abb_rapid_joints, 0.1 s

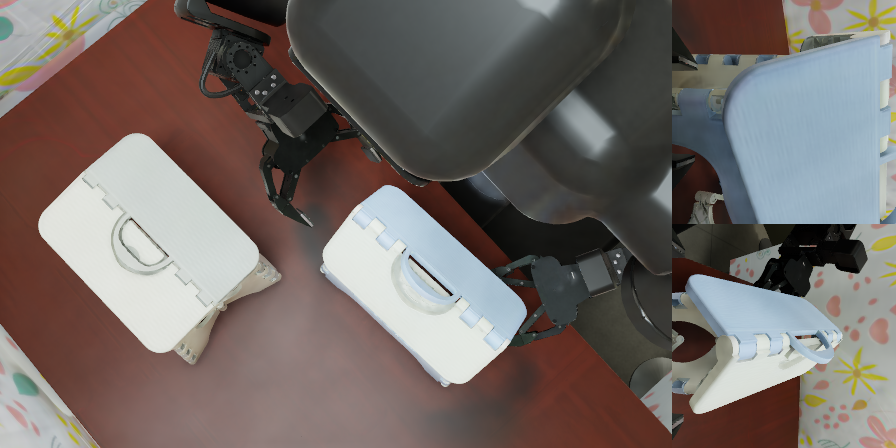R joints 49 -35 12 -133 12 2 59, 113 -45 202, -4 87 -49, 100 5 0, 104. L joints 65 12 -5 -85 -6 -52 -4, 68 170 103, 88 -36 -32, -38 -92 -2, 62. Camera 260 99 1173, -12 -13 -98, -75 66 0
T_ROB_R: MoveAbsJ [48.6,-35.1,11.7,-133.4,11.5,1.9,58.9], vmax, fine, tool0;
T_ROB_R: g_MoveTo 104.2;
T_ROB_L: MoveAbsJ [64.7,12.3,-5.3,-84.7,-5.8,-51.8,-3.7], vmax, fine, tool0;
T_ROB_L: g_MoveTo 62.3;

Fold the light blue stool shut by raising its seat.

T_ROB_R: MoveAbsJ [48.2,-34.9,13.5,-137.8,14.1,6.6,59.8], vmax, fine, tool0;
T_ROB_R: g_MoveTo 106.9;
T_ROB_L: MoveAbsJ [61.7,7.2,-6.9,-77.5,-10.0,-58.5,7.6], vmax, fine, tool0;
